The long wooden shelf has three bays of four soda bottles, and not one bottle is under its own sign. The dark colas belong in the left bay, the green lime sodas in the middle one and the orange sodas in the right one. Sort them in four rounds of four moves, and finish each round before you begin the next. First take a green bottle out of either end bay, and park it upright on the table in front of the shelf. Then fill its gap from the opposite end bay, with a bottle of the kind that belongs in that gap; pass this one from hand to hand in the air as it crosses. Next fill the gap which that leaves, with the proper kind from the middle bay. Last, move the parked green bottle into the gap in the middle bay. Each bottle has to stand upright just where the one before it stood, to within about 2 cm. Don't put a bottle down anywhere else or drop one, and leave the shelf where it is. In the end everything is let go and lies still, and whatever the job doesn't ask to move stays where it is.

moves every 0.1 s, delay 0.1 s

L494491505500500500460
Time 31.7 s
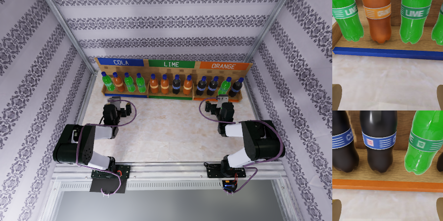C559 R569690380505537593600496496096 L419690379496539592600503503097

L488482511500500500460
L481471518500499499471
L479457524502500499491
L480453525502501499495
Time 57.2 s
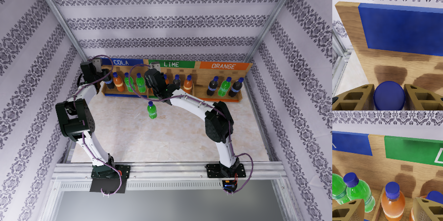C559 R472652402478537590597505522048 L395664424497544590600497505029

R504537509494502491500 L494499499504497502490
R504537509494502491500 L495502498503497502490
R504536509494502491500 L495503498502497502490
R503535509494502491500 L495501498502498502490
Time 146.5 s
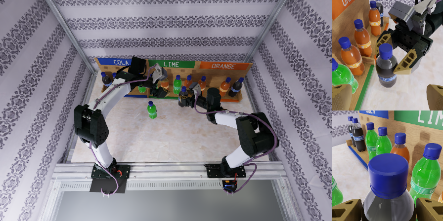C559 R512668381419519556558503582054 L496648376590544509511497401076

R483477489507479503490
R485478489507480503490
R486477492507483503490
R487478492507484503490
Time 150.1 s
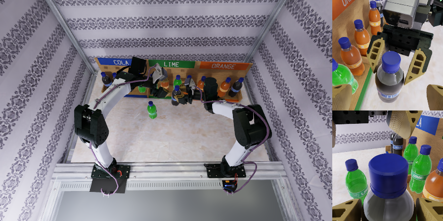C559 R504662378404514525526501597054 L498647376590543509511497401076

R500503500 L539514507500497501500
R500503499 L529518510499497502472
R500503499 L520521512498498502472
R500503499 L512516513498498502485
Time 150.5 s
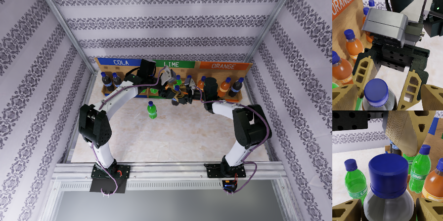C559 R504662378404514526526501597054 L507649375590543509510499401049

L509511509
L508507509
L507505509
L507505509
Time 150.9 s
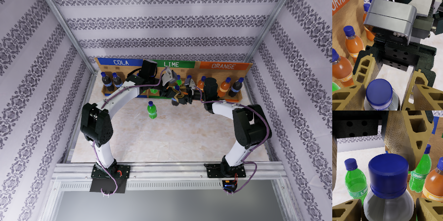C559 R504662378404514526526501597054 L508650375590543508510498401049

L507506509
L505507507
L503506504
L501502502500499501460
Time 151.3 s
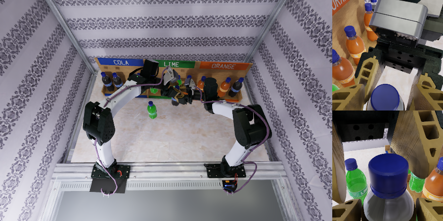C559 R504662378404514526526501597054 L509652376590544508510496401049

L501499502501499500460
L501499501501500500471
L501499500500500500473
L501499500500500500473
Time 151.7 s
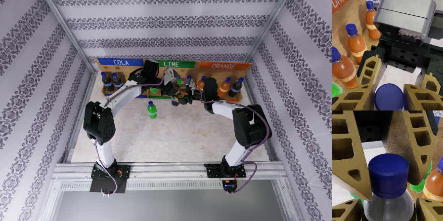C559 R504662377404514525526501597054 L509652377589544509511497401028

L501499500500500500473
R501504501498500499490 L501495500502501499490
R501508500497501498490 L502490500503501498490
R501512500495501498527 L503484500504501496490
R501517499493501497527 L503479500506502495490
R503517499493501497523 L503478500506502495490
